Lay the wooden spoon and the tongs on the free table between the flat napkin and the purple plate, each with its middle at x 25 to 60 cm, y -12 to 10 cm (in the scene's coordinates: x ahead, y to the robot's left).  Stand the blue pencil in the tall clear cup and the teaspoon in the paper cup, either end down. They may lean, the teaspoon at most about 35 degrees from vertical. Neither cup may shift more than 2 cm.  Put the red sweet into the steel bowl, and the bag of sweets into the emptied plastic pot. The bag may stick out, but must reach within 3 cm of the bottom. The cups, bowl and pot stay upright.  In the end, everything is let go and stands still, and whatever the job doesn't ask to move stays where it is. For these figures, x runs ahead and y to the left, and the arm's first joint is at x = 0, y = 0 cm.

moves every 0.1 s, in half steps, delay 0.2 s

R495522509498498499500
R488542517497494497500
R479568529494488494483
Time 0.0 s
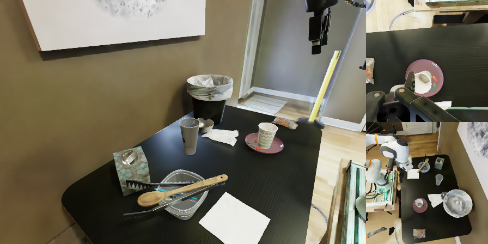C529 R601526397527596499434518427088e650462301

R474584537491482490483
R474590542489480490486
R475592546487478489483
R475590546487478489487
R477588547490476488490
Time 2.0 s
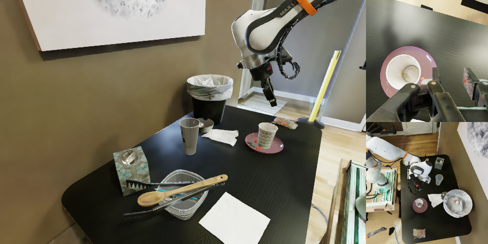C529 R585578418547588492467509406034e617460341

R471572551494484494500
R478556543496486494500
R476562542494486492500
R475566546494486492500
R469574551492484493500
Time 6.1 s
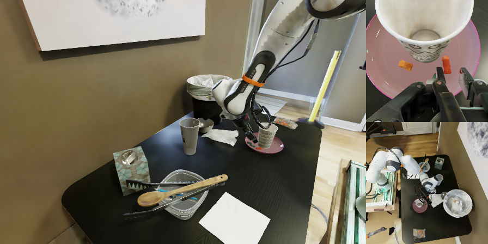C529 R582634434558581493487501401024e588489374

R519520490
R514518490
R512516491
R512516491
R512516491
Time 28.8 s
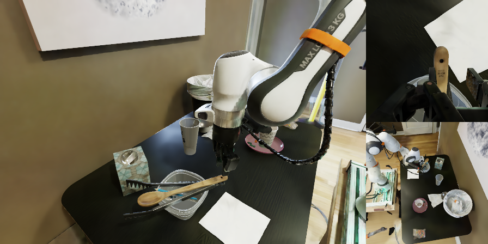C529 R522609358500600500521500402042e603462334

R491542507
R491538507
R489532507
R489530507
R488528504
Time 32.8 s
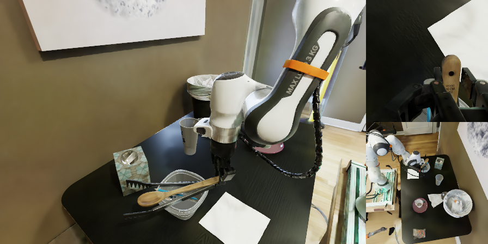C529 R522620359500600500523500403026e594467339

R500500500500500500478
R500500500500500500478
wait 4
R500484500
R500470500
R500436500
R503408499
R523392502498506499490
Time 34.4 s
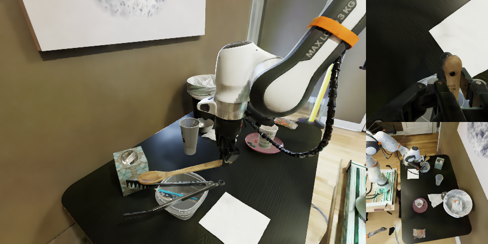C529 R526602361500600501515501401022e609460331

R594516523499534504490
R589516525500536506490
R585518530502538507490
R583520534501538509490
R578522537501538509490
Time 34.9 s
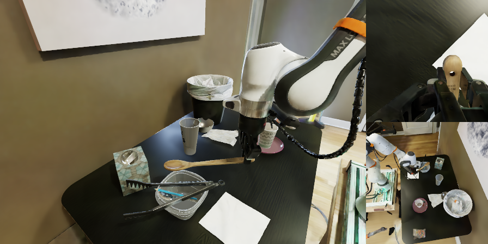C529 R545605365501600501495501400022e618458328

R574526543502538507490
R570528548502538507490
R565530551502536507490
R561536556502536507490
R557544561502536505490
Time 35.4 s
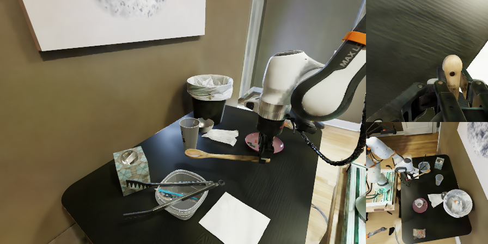C529 R561610371499600501472501404022e622457328

R555550565501536504490
R554556568501536503490
R553560572501536503490
R552562574501536503490
R533548556499526502490
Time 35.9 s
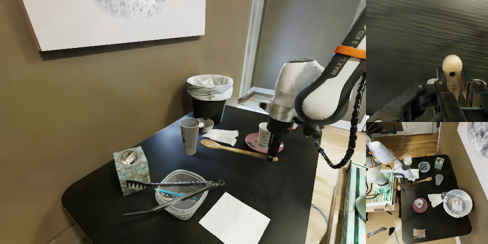C529 R573617380496600503451501413022e619458334

R529554555499524502490
R525562560501522503490
R517574553502514501490
R510584542500506500490
R503572529
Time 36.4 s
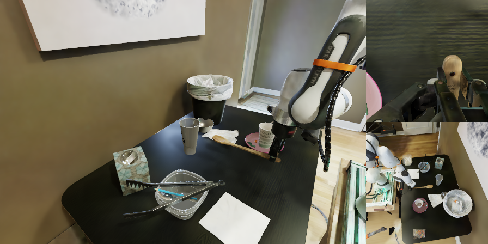C529 R581625388496600504434500425022e613462345

R496568522
R493562521
R493556521
R493552519
R493546519
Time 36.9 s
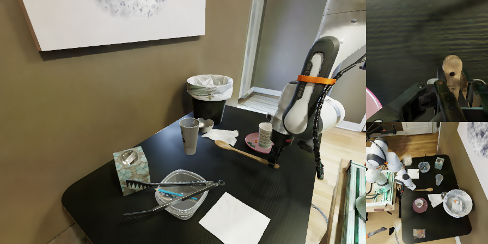C529 R583635390496600504432500427022e606468358

R496542518
R496532518
R496530518
R496530518
R496532518
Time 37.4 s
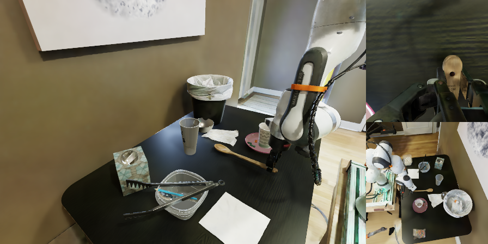C529 R582641391496600503432500427022e602473364

R496530516
R496526516502496501518
R496522516502496501518
R496518516502496501518
R497514514502496501510
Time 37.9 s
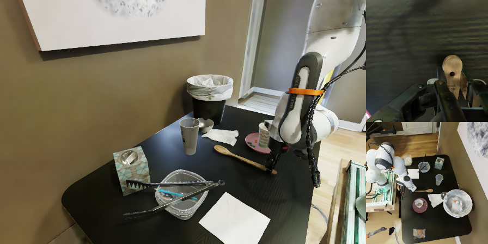C529 R582643391496600504432500427026e601476367

R497514514
R500512513
R501510509
R501506504
hold
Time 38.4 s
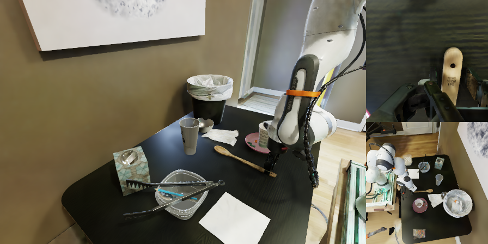C529 R582644392496600504433501426040e600477368

hold
hold
hold
hold
hold
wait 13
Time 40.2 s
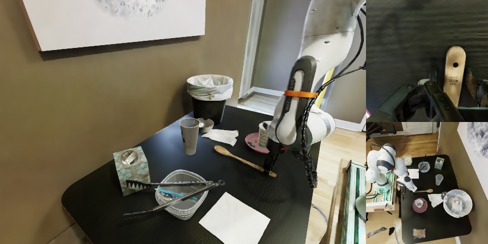C529 R582645393496600505433501426040e600478369

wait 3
R500476500
R500450500
R493408495
R486372491
R455368471498484499500
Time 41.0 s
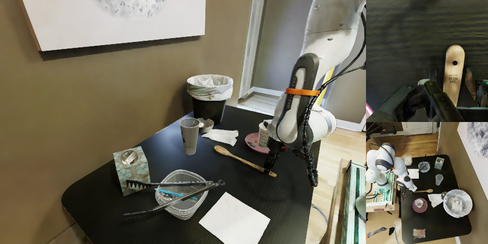C529 R582642393496600505433501426040e602475366

R424374451498470499500
R408406437498466499500
R412434437498468499500
R424458445499470497500
R451476465499478496500
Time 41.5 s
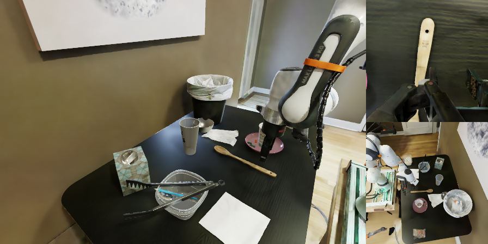C529 R570622388495600503445500417040e610462343

R447480470499478496500
R435478473499478496500
R420474469499474496500
R430478475501478496500
R428478474501478496500
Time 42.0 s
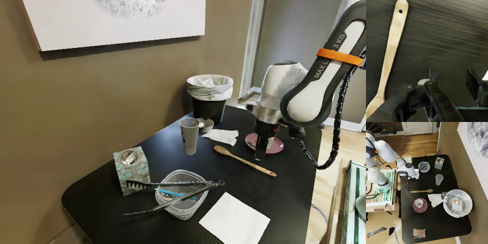C529 R559617379495600502460500408040e613459337

R427478472501476496500
R418474468499474496500
R432478476499478496500
R430478475499476496500
R428478474499474496500
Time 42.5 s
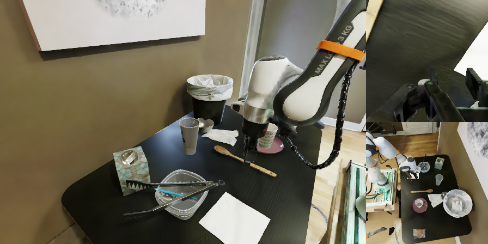C529 R546613372495600502474500403040e612459334

R419476471501468496500
R432482478501474496500
R430484477500472494500
R426484476500470494500
R416484472500468494500
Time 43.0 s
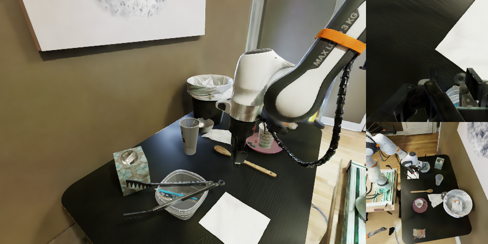C529 R534607365495600501489500401040e611459332

R429492479500474494500
R425494477500472494500
R421494476500470494500
R412490473500466494500
R426496480500474494500
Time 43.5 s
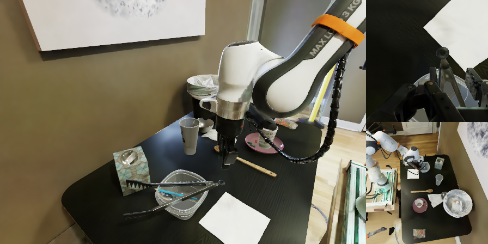C529 R522602358496600500505501400040e608460331

R423496479500472494500
R419496477502470494500
R410492472502468494500
R425498479502474494500
R426500480500474494500
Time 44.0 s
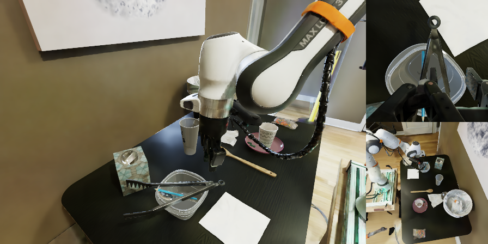C529 R510597351497600500521501402040e604461331

R429502485500474494500
R431502486500476494500
R436504490502478494500
R443508492502482494500
R456512497502486494500
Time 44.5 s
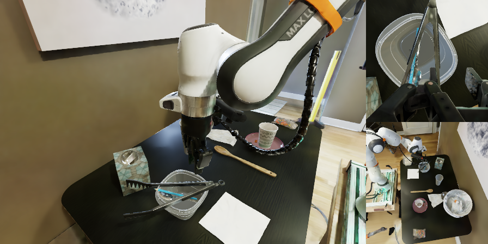C529 R499594345498600499535500406040e599463331

R467522503502488494500
R475530506501492496500
R478536507501494496500
R480538508501494496500
R478538509501494496500
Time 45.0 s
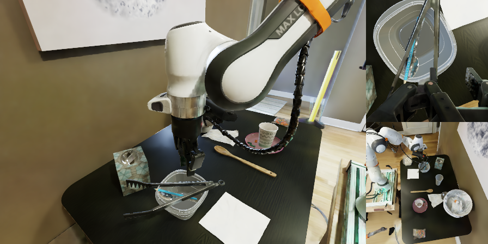C529 R494593343499600499540500409040e595465332

R476538508503494499500
R476532508503494499500
R476528508
R478522509
R478520509
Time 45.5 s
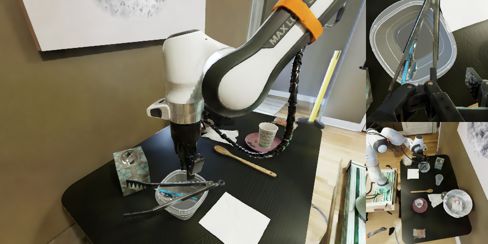C529 R494596343500600499542499409040e593466333

R479520512
R480520510
R482518508
R487514508
R492508506
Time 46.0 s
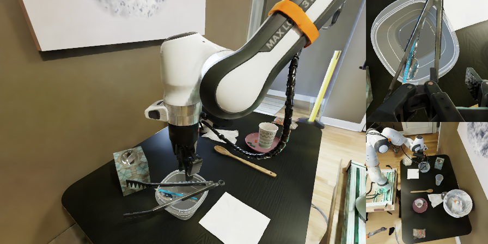C529 R492598343500600500543500410040e591467333

R496502505
R501498504
R503496503
R504496501
R504496501
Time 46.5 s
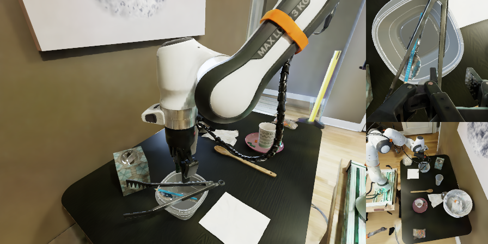C529 R490600344500600500544500410040e589468335

R504496499
R504496499
R504496499
R504496499
R504496499
R506518500500500500490
R508540501500500500490
R509568503500500500493
R509590503
R506582502
R503578499
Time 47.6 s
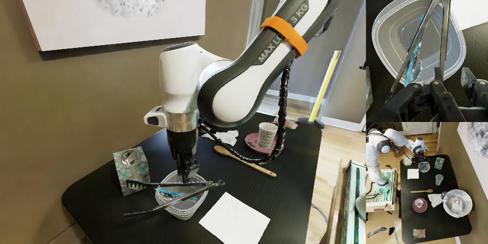C529 R491603345500600500544500410030e588469335

R499568497
R498558495
R498552495
R496546494
R495540496
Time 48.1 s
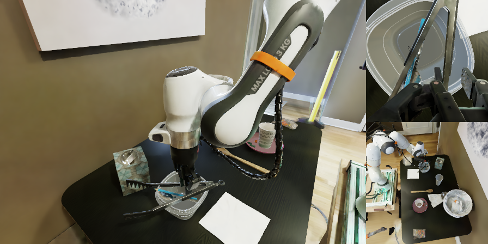C529 R493614345500600500545500411030e582473337

R495534496
R495532496
R494530498
R492532497
R492532497
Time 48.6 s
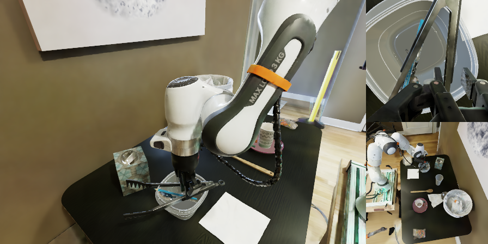C529 R493620345500600500545500411030e580476338

R492526497
R492522497
R491516497
R491514497
R491514497
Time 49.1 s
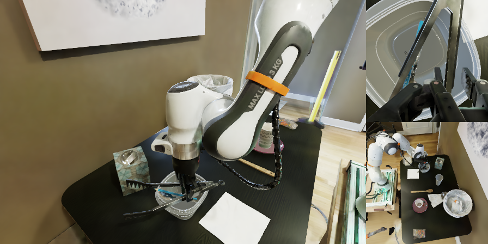C529 R493622345500600500545500411030e578477339

R491514497
R492512497
R494510498
R496506501
hold
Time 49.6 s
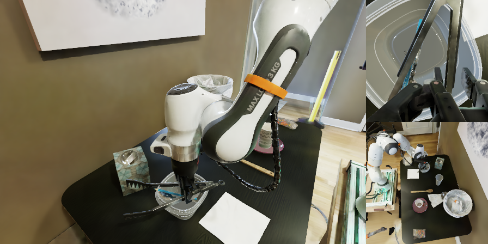C529 R493624345500600500544500410030e577478339

hold
hold
hold
R503498499
R503498499
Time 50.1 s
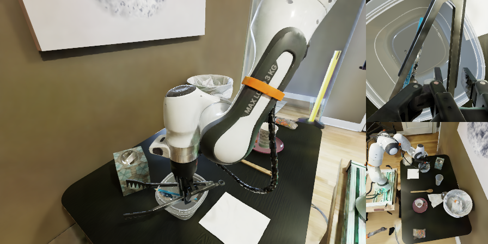C529 R492624345500600500544500410030e576478339

R503498499
R503498499
R503498499
R503498499
R503498499
R503498499
R503498499
R502498501
R502498501
R502498501
R502498501
R502498501
R502498501
R502498501500498500470
R502498501500498500470
R502498501500498500473
R503498499500498500483
R504498499500498500491
R504498499500498500491
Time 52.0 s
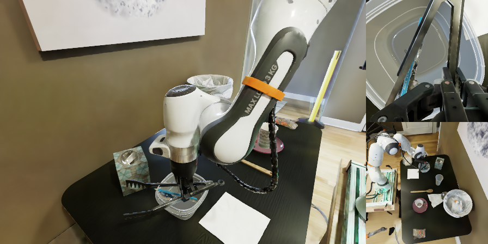C529 R492624345500600500544500410009e577478339

R503498499500500500491
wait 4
R500482500
R500466500
R500434500
R503406499
R505372498
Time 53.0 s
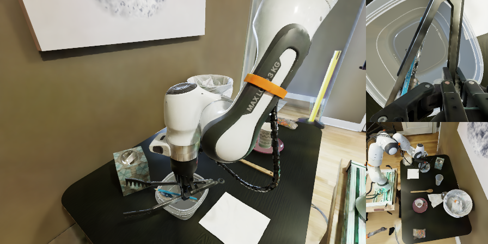C529 R492623345499600501544501410009e577478339

R508352496
R533368510496508499491
R556394522496516499491
R576452536494524498491
R587498542494528500491
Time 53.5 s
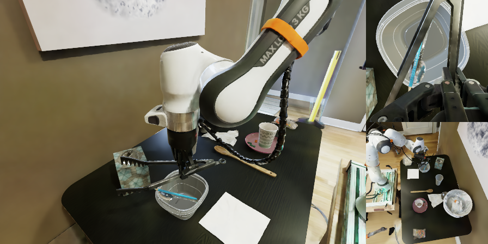C529 R492600346499600502542502409009e590468335

R589528543494530500491
R563530531496526501491
R558530529497528503491
R553526530498530506491
R561528537498534506491
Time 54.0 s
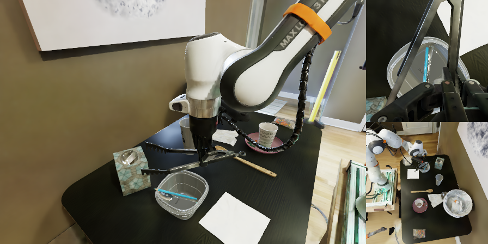C529 R507599355502600501528500404009e600463334

R549520530498528506491
R549520535498530506491
R551522535500532506491
R559526542500534506491
R547520534500528506491
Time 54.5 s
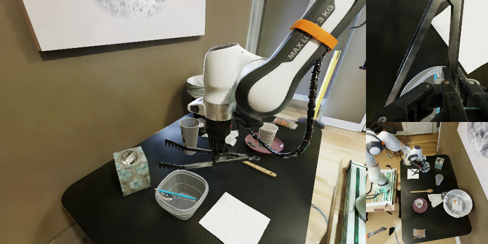C529 R518604361501600500514500401010e602462334

R549522535500528506491
R549526537500532506491
R555532541498534506491
R543526535499528504491
R541534534499530504491
